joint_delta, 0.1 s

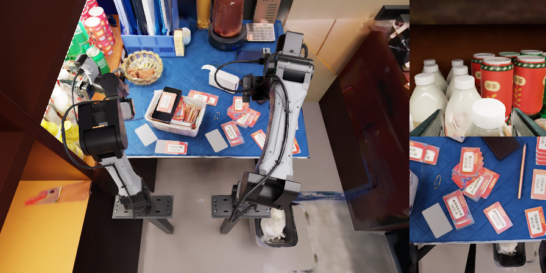R joints -13 76 97 -85 -6 -11, 268 -221 298, 45 0 -89, -2 -100 -1, 98. L joints 12 104 49 79 -64 23, 369 404 270, 21 96 18, 98 -21 -1, 55. Camera -174 -39 869, 47 -1 -88, 0 -100 1

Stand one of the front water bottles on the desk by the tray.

L531515524447551456499
